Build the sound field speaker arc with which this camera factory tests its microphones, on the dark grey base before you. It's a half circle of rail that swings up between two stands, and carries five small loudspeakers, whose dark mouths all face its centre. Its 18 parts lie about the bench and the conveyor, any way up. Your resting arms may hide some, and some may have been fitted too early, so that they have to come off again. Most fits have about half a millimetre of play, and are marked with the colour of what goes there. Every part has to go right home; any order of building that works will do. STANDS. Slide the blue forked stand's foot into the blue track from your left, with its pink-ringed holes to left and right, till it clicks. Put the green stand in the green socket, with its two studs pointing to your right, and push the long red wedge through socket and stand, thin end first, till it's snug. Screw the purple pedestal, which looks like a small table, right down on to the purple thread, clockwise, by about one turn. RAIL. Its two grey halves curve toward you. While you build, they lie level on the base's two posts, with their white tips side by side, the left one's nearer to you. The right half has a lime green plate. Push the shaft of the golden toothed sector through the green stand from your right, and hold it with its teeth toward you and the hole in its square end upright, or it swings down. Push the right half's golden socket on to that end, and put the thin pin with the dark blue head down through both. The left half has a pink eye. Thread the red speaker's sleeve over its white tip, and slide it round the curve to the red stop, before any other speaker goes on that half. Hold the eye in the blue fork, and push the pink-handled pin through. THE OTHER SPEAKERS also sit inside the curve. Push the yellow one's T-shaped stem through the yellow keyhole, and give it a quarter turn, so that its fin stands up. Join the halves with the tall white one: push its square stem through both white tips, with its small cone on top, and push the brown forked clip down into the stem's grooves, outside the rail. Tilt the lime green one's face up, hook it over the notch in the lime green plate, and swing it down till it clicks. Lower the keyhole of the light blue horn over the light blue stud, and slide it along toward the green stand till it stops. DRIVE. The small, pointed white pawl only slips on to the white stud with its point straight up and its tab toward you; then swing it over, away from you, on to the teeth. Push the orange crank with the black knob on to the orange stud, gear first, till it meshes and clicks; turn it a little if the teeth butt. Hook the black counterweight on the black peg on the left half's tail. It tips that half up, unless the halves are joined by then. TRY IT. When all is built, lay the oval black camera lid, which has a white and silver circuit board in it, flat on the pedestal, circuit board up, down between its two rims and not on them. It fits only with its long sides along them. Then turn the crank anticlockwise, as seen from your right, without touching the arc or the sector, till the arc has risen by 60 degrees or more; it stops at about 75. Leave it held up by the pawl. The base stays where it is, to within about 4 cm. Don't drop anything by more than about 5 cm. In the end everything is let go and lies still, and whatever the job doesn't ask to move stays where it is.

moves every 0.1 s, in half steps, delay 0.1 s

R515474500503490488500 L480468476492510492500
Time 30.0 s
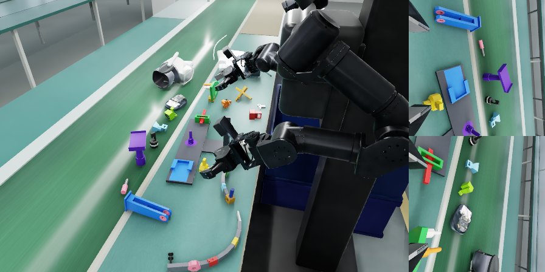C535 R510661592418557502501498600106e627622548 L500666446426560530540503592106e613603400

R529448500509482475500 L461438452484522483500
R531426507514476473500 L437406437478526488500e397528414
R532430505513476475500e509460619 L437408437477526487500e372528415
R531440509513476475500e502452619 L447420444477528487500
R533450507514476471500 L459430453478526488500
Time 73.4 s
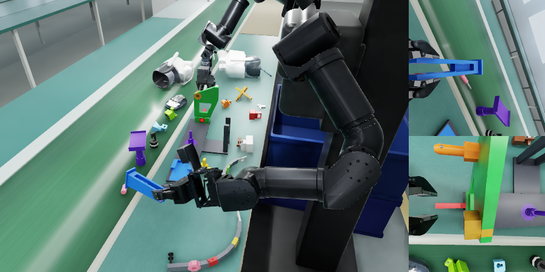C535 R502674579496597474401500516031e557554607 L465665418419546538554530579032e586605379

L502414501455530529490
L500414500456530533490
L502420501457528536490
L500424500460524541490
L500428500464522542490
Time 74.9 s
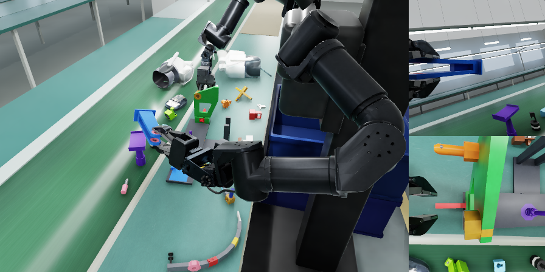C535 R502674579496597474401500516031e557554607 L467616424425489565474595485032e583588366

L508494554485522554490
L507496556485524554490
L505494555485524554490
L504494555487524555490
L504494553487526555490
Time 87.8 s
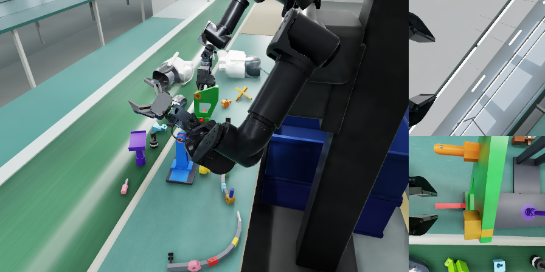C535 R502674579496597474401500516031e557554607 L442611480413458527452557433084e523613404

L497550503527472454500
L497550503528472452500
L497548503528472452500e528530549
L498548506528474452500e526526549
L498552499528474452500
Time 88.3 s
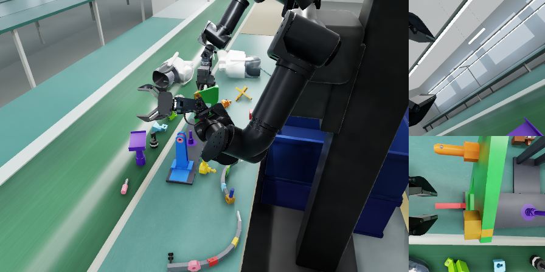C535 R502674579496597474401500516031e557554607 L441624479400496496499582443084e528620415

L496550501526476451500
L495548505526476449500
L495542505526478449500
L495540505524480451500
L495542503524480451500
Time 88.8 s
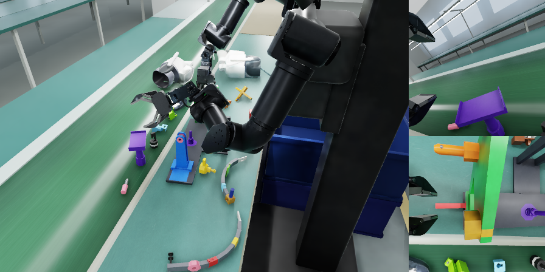C535 R502674579496597474401500516031e557554607 L440638479413544479549581468084e528622426

L493544504525480449500
L493542504525482449500
L491540502525482449500
L493542502523484446500
L493542502523484446500
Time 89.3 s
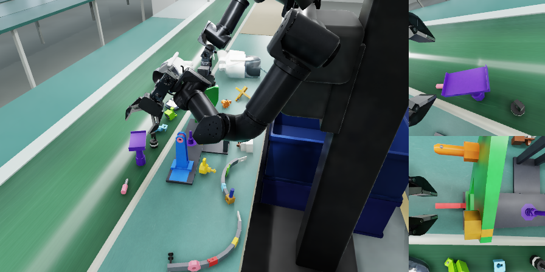C535 R502674579496597474401500516031e557554607 L439651479448583482585552493084e522619435

L493540502522486450500e453462520
L493538502522488452500e448458515
L488528497515490461500
L490522497513490466500
L498518506511492474500
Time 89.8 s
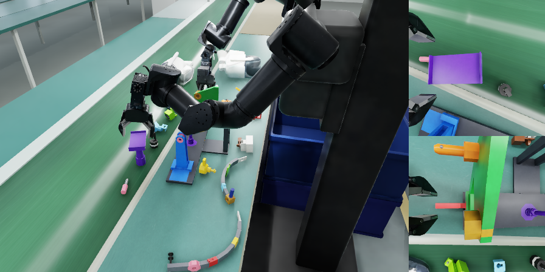C535 R502674579496597474401500516031e557554607 L438661479488599495599512509084e513611440

L499514504510494480500e470470502
L501508504505498489500e479478494
L492496492
hold
hold
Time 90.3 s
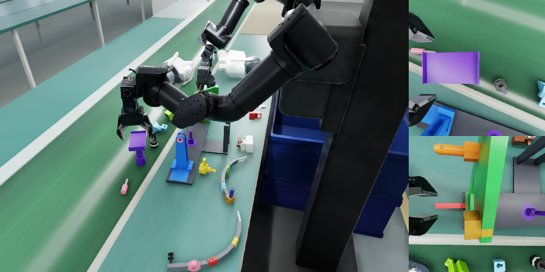C535 R502674579496597474401500516031e557554607 L438664480500600500599500513084e508606441

hold
L502524501
L502548499502502501500
L508554502
L508548502e498496501
L505534505e490490499
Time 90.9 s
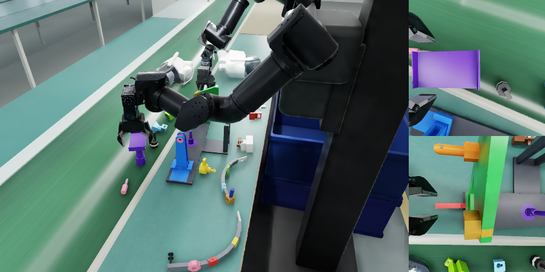C535 R502674579496597474401500516031e557554607 L438672480499600501599500512084e510607442

L497520495
L499512498
L502512501
L503506505
L503504505e494494500
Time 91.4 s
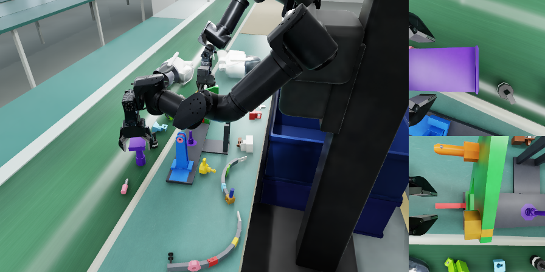C535 R502674579496597474401500516031e557554607 L438676479499600500599501512084e509606442

L503502505
hold
hold
hold
hold
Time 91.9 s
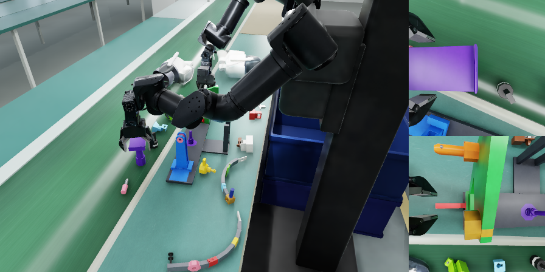C535 R502674579496597474401500516031e557554607 L438676479500600500599500512084e508606441

hold
L501500502500500500464
L501500502500500500464
L500500500500500500473
L500500500500500500489
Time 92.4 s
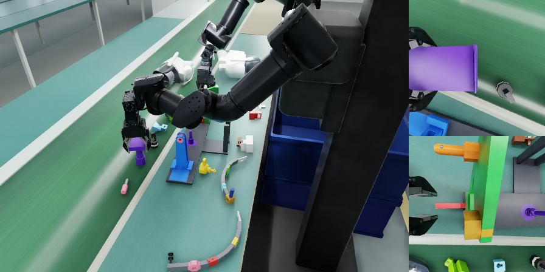C535 R502674579496597474401500516031e557554607 L438676480500600501599500512060e508606441

L500500500500500500489
L500500500500500500489
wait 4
L500476500
L500450500
L510424509499514502490
L522414518499528502490
L535404530499540502490e471468438
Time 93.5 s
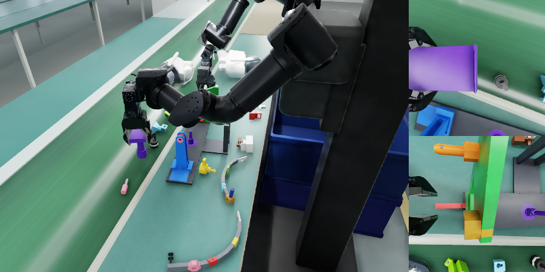C535 R502674579496597474401500516031e557554607 L441666481501600501600499506060e506605437

L543396533499548502490e463454438
L553408540496552505490
L570432555499554504490
L588468566500552500490
L593488567500550500490e490486499
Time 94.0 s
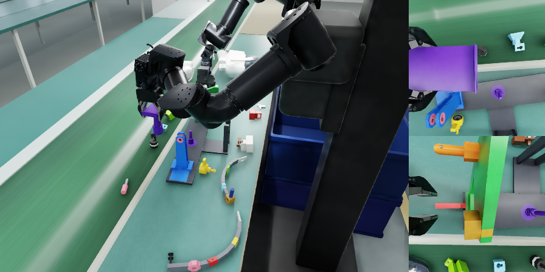C535 R502674579496597474401500516031e557554607 L456646493500600500593500464060e502599427

L594512565500548500490e494490507
L585524561499548502490
L570536548498540501490
L559540541500532500490
L542536528500524500490e493488511
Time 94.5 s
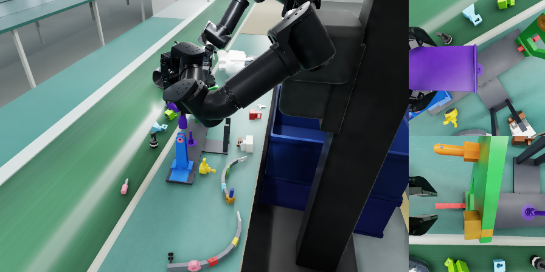C535 R502674579496597474401500516031e557554607 L476650508500600500572500431060e501598429

L533528522499518498490e485478510
L508508508498508501490
hold
hold
hold
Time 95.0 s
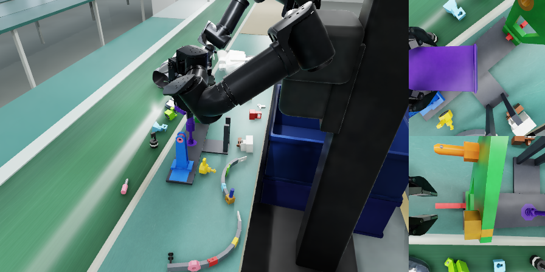C535 R502674579496597474401500516031e557554607 L481655511501600500565499424060e500597431

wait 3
L500506500
L500510500499500502490
L501514498
L502512499e490484499
L502512499e488480499
L495508495
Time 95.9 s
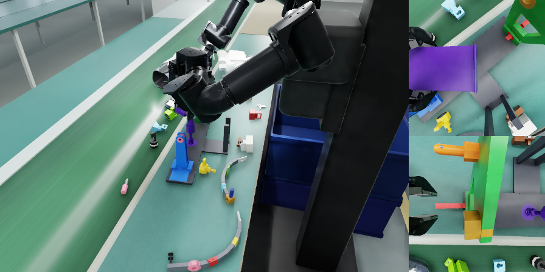C535 R502674579496597474401500516031e557554607 L481657512501600500565500424060e500596431

L497512495
L499514496
L501512496
L503512497e494490500
L502514499e494488500
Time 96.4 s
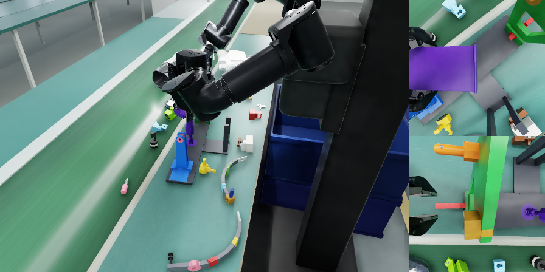C535 R502674579496597474401500516031e557554607 L481660511500600500565500424060e499595431

L497512497
L499512498
L502510499
L504512499
L504514499
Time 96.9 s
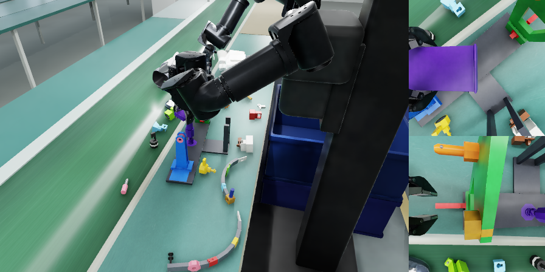C535 R502674579496597474401500516031e557554607 L481662511500600500565500424060e498594432

L504510499
L502508499
L502508501
L502510501e498494501
L504510501e498494501
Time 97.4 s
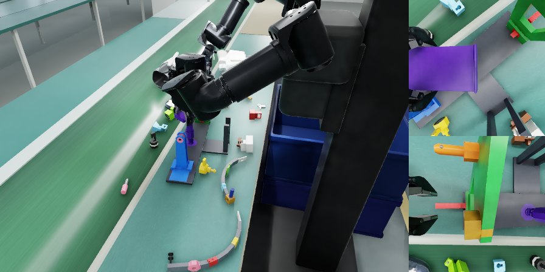C535 R502674579496597474401500516031e557554607 L481664511500600500565500424060e499595432

L499510498
L501512498
L501514498
L500512500
L500512500
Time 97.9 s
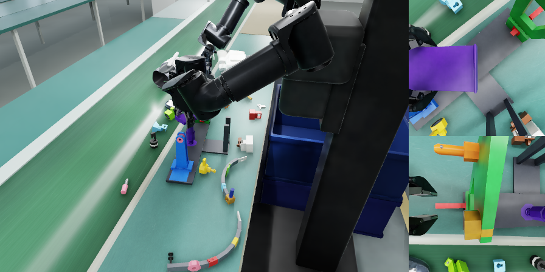C535 R502674579496597474401500516031e557554607 L481667511500600500565500424060e499595432

L498514499
L499514498
L501514498
L501512498
L500508500
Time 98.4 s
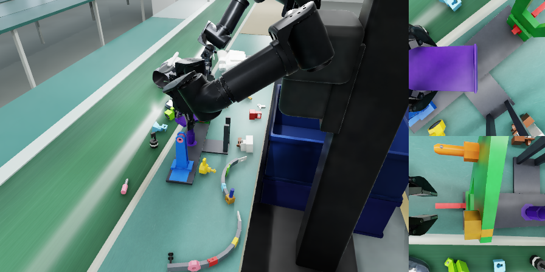C535 R502674579496597474401500516031e557554607 L481669511500600500565500424060e499595433

L500502500
hold
L500500500
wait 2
L496500507500532500490
L492502514500564500490
L489502516500576500490
L491502516500576500490
